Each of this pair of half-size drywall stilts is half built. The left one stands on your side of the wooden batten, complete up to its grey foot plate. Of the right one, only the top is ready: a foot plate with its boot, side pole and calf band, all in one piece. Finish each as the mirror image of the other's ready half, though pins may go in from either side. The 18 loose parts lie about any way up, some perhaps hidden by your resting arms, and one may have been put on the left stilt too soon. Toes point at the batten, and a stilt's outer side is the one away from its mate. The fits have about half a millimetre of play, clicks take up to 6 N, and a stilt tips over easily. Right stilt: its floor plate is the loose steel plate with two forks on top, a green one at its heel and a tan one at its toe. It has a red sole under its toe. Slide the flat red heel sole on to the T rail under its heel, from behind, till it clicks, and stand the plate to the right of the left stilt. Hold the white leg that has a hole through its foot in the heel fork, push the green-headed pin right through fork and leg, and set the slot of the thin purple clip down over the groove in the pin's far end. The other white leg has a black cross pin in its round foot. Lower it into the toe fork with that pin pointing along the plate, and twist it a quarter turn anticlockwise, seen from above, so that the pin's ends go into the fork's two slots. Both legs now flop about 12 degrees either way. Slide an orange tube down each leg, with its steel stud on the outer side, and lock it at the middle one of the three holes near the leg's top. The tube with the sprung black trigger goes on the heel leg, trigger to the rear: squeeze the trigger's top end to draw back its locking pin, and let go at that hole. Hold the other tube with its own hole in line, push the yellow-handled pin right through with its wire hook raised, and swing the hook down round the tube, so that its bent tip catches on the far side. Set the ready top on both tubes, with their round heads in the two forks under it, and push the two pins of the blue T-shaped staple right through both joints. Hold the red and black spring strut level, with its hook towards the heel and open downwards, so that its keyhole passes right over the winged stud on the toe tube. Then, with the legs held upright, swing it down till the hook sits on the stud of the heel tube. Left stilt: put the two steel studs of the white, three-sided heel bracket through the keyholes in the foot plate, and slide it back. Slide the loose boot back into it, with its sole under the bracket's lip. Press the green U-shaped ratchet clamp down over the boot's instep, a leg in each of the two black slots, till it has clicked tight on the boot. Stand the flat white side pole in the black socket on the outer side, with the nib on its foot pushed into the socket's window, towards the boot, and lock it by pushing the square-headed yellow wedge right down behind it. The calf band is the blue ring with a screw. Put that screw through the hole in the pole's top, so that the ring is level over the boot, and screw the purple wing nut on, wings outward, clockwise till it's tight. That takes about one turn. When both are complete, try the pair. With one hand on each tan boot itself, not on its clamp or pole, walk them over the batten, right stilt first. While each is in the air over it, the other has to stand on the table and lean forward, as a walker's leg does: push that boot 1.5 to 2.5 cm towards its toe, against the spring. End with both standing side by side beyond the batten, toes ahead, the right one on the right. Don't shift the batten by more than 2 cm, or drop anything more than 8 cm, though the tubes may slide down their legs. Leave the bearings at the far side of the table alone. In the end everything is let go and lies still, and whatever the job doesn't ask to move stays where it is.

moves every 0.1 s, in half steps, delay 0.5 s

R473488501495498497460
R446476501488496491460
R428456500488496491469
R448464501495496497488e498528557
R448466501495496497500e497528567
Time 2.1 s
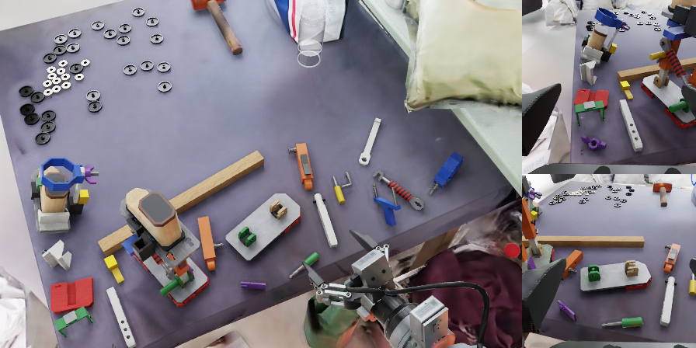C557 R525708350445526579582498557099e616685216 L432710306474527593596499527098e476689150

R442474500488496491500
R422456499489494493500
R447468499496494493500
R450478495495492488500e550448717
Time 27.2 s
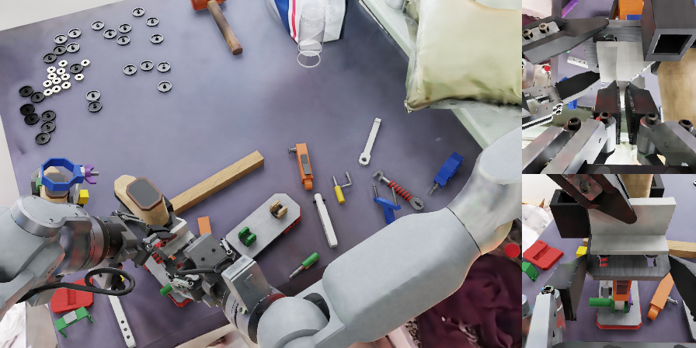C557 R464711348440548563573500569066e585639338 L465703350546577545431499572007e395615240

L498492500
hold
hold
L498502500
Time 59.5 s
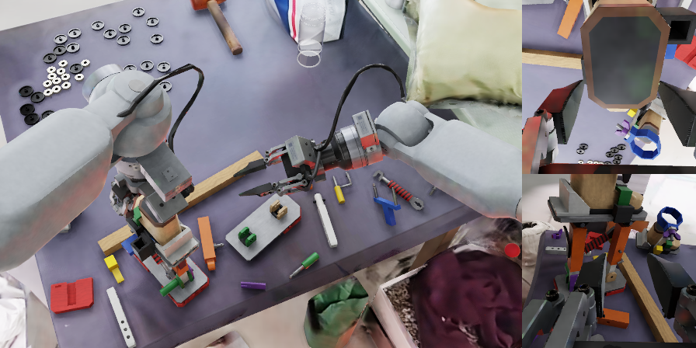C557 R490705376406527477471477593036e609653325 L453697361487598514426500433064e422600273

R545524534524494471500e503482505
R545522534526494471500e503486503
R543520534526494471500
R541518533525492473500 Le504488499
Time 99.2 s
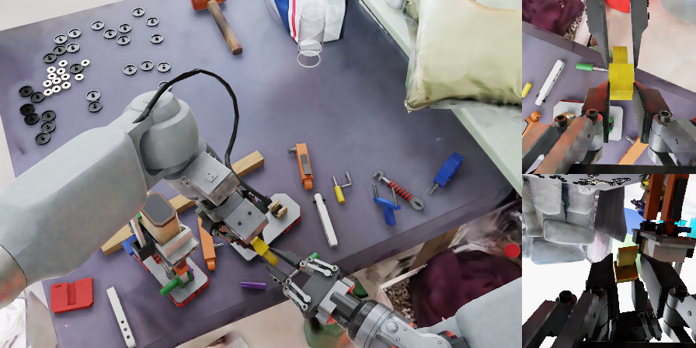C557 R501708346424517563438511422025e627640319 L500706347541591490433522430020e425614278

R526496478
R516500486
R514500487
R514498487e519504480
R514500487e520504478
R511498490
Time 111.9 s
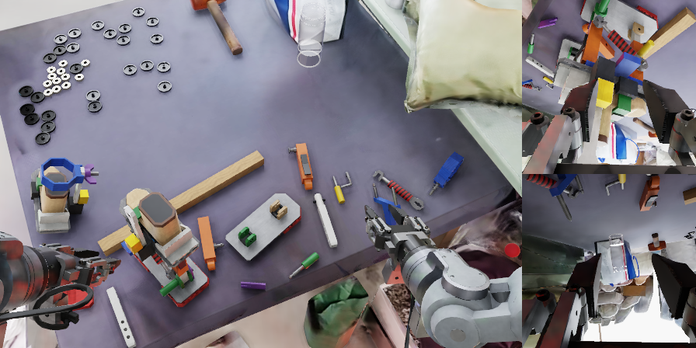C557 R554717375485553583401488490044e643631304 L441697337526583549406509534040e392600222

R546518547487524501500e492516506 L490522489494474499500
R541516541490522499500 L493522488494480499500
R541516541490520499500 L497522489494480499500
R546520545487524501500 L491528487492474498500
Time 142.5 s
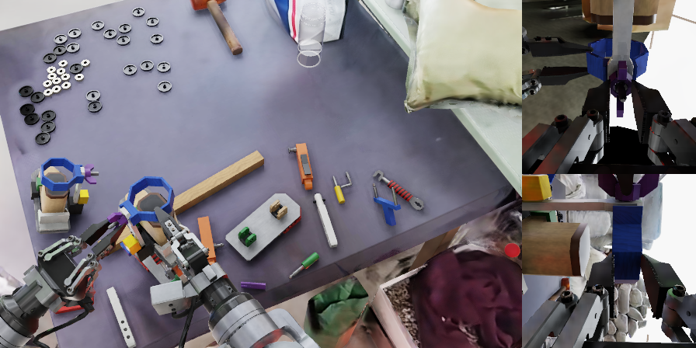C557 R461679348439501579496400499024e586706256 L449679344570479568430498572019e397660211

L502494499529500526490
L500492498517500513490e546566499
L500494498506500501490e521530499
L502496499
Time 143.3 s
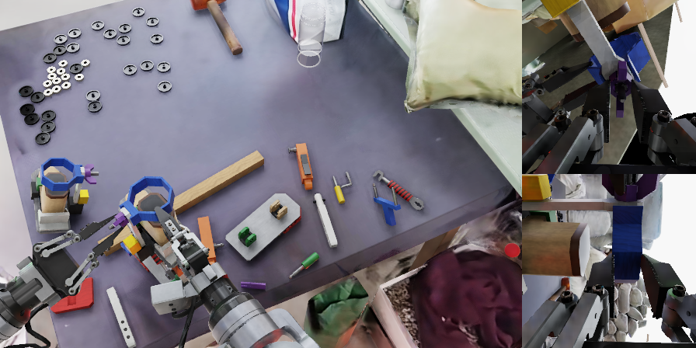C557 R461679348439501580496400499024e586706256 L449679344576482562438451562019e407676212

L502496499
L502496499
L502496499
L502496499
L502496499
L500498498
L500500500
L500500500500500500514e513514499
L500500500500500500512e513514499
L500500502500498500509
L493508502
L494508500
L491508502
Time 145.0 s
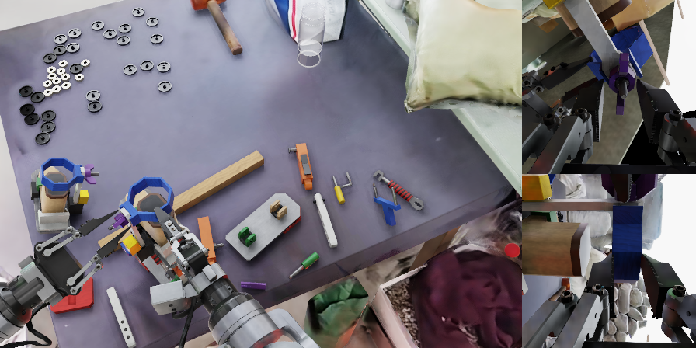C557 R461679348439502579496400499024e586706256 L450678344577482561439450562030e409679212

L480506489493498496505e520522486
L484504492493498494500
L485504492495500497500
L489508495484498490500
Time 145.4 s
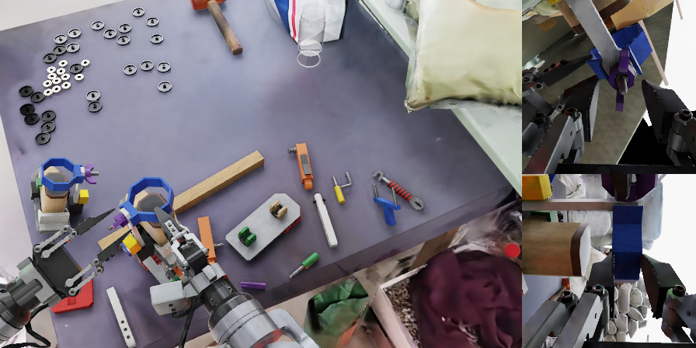C557 R461679348439502579496400499024e586706256 L449677343577481561438452562047e409679211

L489508501472496480500e513514481
L494508499469498478500e513514481
L496504499471498476500
L494506500470500478500
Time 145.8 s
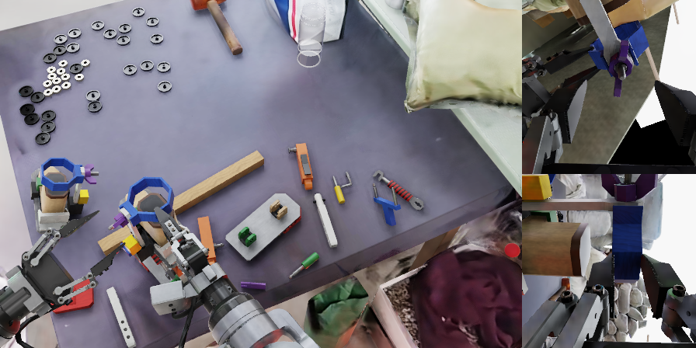C557 R461679348439502579496400499024e586706256 L447677340576481562437457564060e410681208

L494508500470500478500
L494508500469500478500
L496510499468500480500
L496508499470500480500
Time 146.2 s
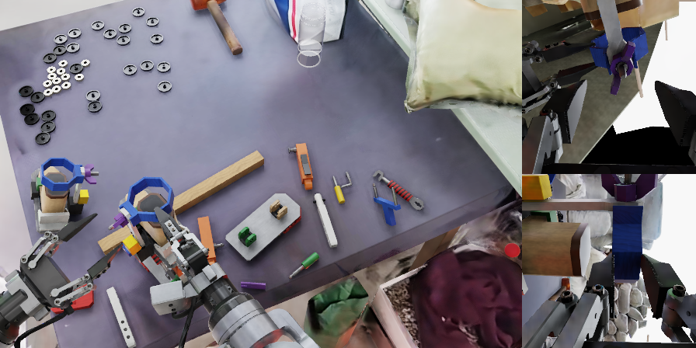C557 R461679348439502579496400499024e586706256 L446677340573482566432478570060e411682205

L496510499468500480500
L494512500468500480500
L494510500469500478500
L494510499469500478500
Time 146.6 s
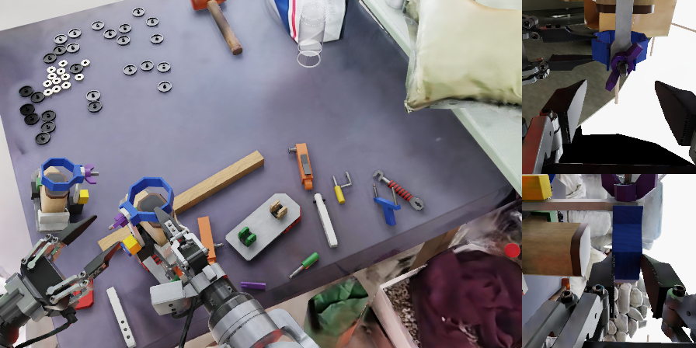C557 R461679348439502579496400499024e586706256 L445677340571484569431505572060e410681202

L494510499470502480500
L494508500470502480500
L493508502470502478500
L494508500470502478500
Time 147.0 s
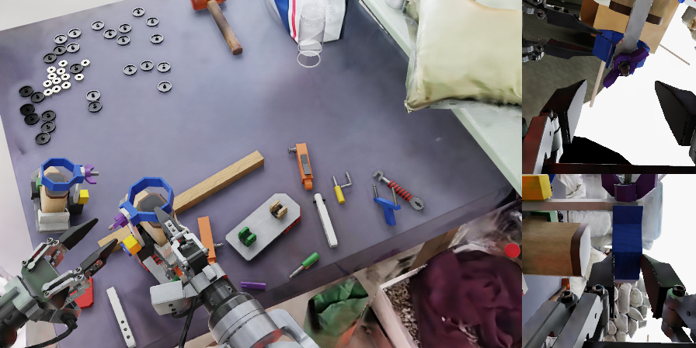C557 R461679348439502579496400499024e586706256 L445677340569488571435531569060e409679199

L492508500470502480500
L492508500470502480500
L491508502470502478500e480474499
L492508500470502478500e473466501
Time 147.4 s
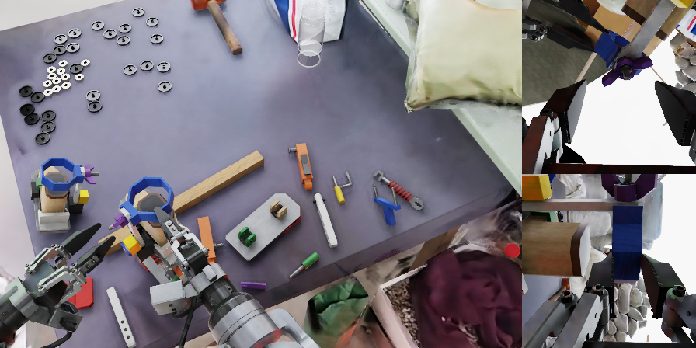C557 R461679348439502579496400499024e586706256 L445677339569492572444556561060e408678198

L492514500470504480500
L494514500482502489500
L491512502492498498500e494490500
L493510502e494490499
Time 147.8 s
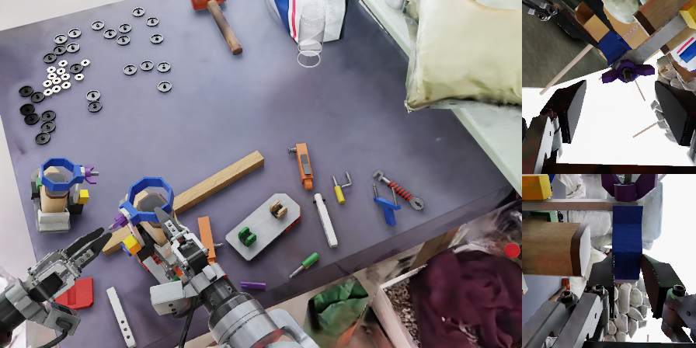C557 R461679348439502579496400499024e586706256 L445677339570495571457576549060e407677198

L494510500
L496508501
L494510500
L494510500
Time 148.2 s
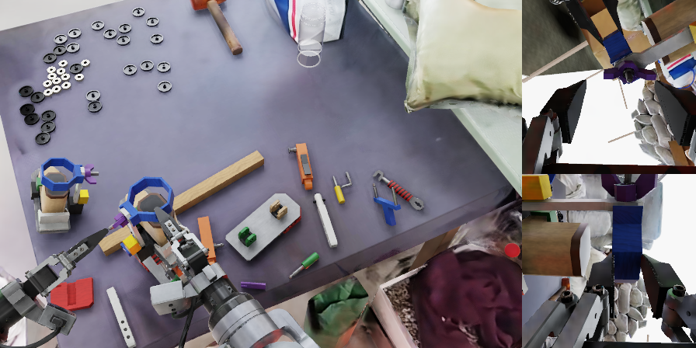C557 R461679348439502579496400499024e586706256 L445677339571497570467587538060e404673198

L494510500
L494510500
L494510500
L494510500
L494508500
L494506500
L496504501
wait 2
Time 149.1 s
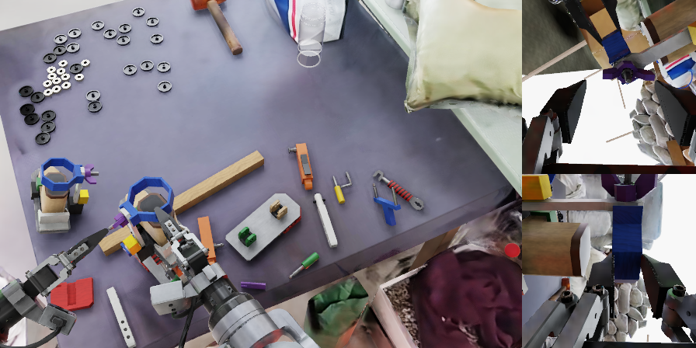C557 R461679348439502579496400499024e586706256 L445677339571497570467587537060e404672198

hold
hold
L509504506506500500500
L514506510513500497500
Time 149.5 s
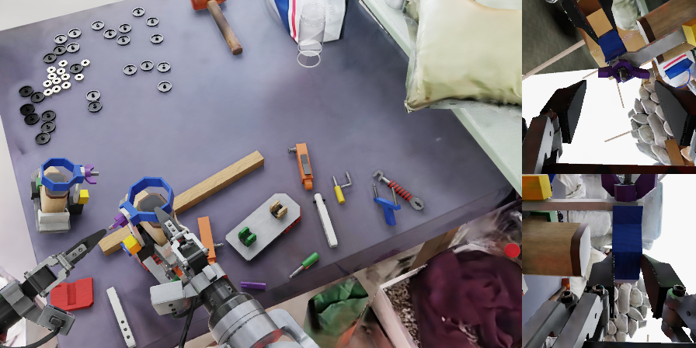C557 R461679348439501579496400499024e586706256 L444678339571498571466587536060e404672198

L514506510511500497500
L508506508e487484509
L508498510e481476510
L510498511
L512496511
L510496509
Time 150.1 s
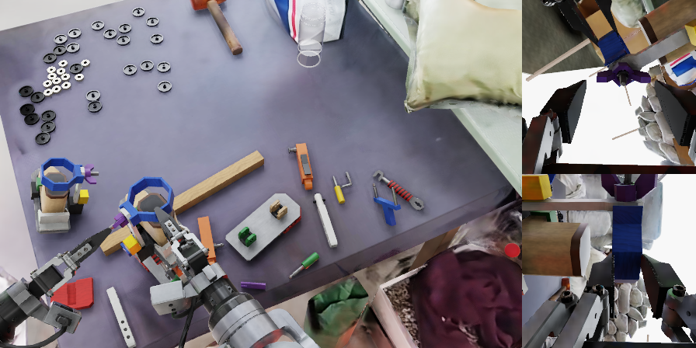C557 R461679348439501579496400499024e586706256 L445679341571494570467585541060e405673200

L505496503500500498475e493488504
L501494502500500498475e491486502
L500498500500500500482
L500500500500500500488
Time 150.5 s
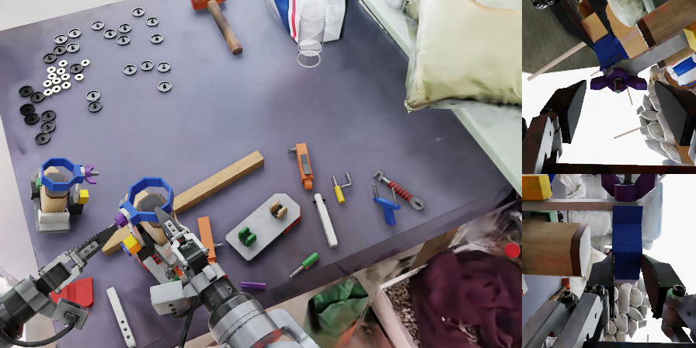C557 R461679348439501579496400499024e586706256 L447679342571493571467585541060e403671201

L500500500500500500488
L500500500500500500488
hold
hold
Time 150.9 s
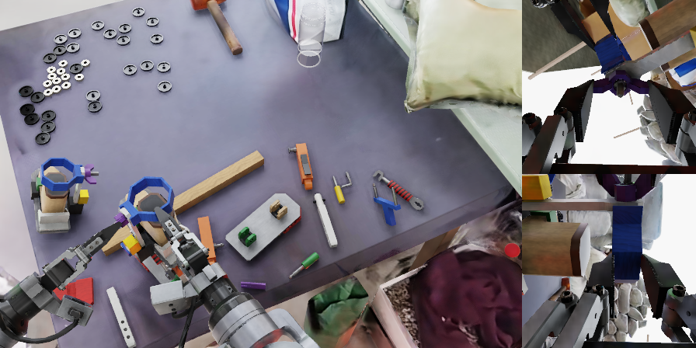C557 R461679348439501580496400499024e586706256 L448679343571492570468585541047e402670202

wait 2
L500500500506500510490
L500500500510502517490
L500500500512504519490
L500500502512504519490
L500500502514502518490
L500500500514502518490e490484508
L500500500514502516490e490486506
L500500500516500517490
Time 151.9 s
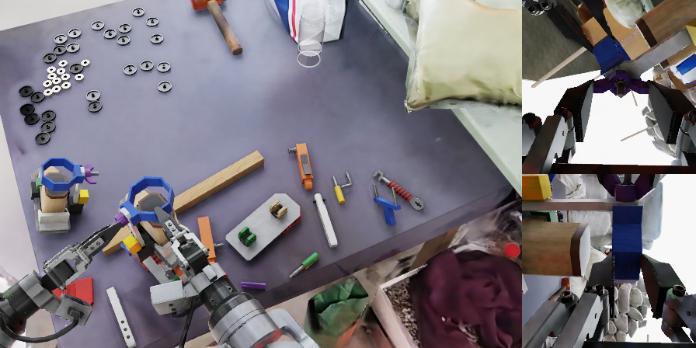C557 R461679348439501580496400499024e586706256 L448679343572495569462580546047e402669203

L500500502517500515490
L500500502516500517490
L500500502516498517490
L500500500517498515490
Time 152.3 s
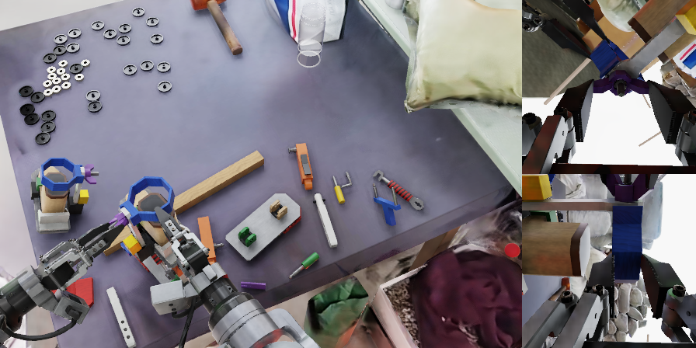C557 R461679348439501580496400499024e586706256 L448679343574498568452569554047e400667204

L500500500517498515490
L500500500517500515490
L500500502517500515490
L500500502516500517490
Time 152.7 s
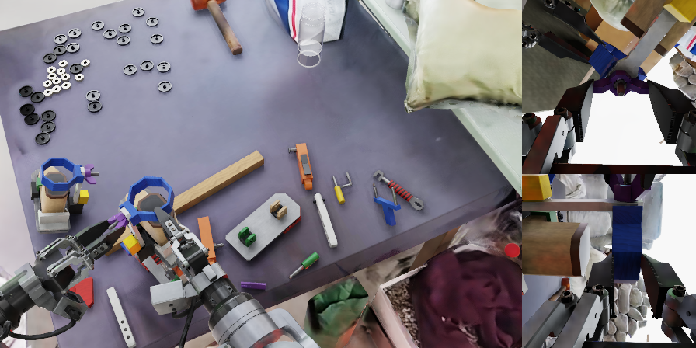C557 R461679348439501580496400499024e586706256 L448679343574498567445556562047e400667205

L500500502516500517490
L500500502516498517490
L500500500500500500490
L500500500500500500490
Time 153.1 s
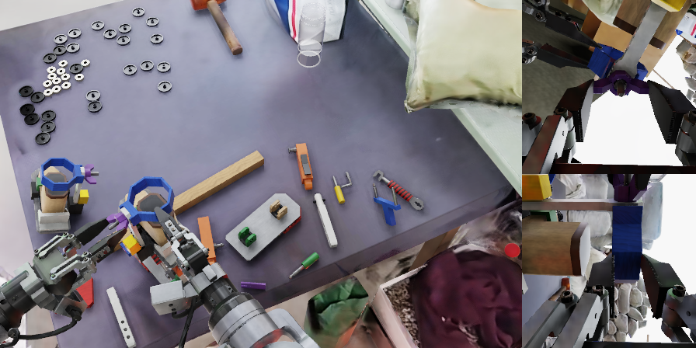C557 R461679348439501579496400499024e586706256 L448679343573498568439541568047e400667205

hold
hold
hold
hold
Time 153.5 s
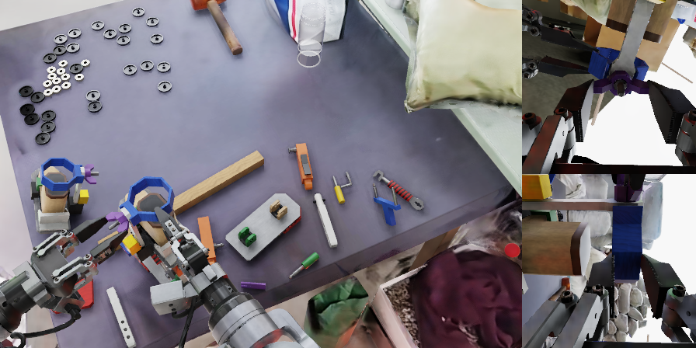C557 R461679348439502580496400499024e586706256 L448679343574498568436528571047e400667205

L500500500500500500514
L500500500500500500512
L500500500500500500509
hold
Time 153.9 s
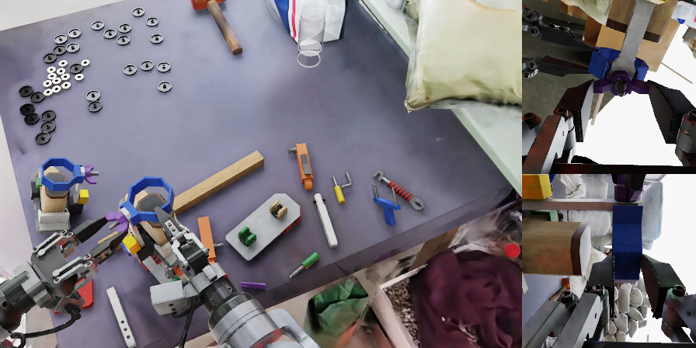C557 R461679348439502580496400499024e586706256 L448679343574498568435528571047e400667205

hold
hold
hold
L478498480
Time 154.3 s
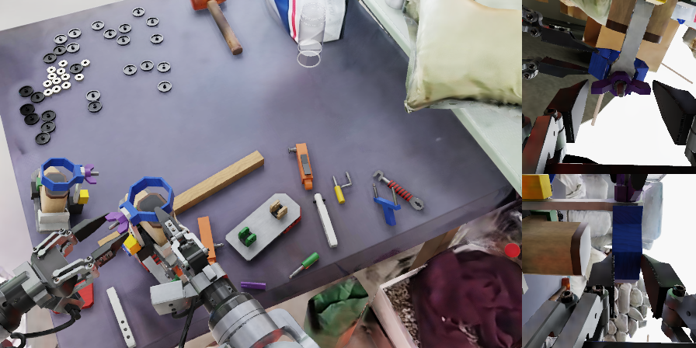C557 R461679348439502580496400499024e586706256 L448680343574498568435527571057e400667205

L456500462
L450508462496496491540
L458514471493494480540
R500500500502500500514 L475524483488494472530
R500500500502500500514 L479526495488492468511
R526512488493498494540 L488526499488492464500
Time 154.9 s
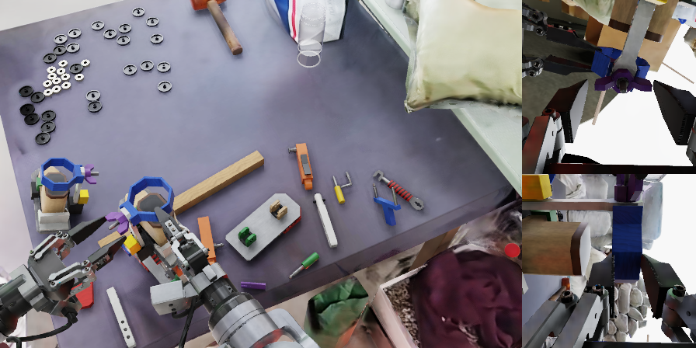C557 R461679348439502580496400499024e586706256 L446679341574498567436527571057e400666203

R552524476485498488540 L490530498487492464500
R565524479479500484540 L488526499486492466500
R566524486477500484535 L488522499489494468500
R551514494485500488523 L494518500493496480500
